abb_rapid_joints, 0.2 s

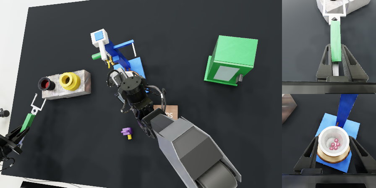R joints 42 118 -81 -24 -12 -13, 467 21 76, 66 49 -56, 60 -80 0, 56. L joints 53 89 -10 -54 -69 32, 272 422 87, 77 -30 -56, -36 -93 0, 18. Camera 302 -190 703, 17 24 -96, 5 -97 -23
T_ROB_R: MoveAbsJ [41.8,117.8,-80.8,-24.4,-12.1,-13.1], vmax, fine, tool0;
T_ROB_R: g_MoveTo 55.8;
T_ROB_L: MoveAbsJ [52.7,88.8,-10.2,-53.6,-69.2,32.3], vmax, fine, tool0;
T_ROB_L: g_MoveTo 18.0;

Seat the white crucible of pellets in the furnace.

T_ROB_R: MoveAbsJ [41.2,118.9,-80.4,-25.3,-11.4,-13.8], vmax, fine, tool0;
T_ROB_R: g_MoveTo 15.3;
T_ROB_L: g_MoveTo 0.0;
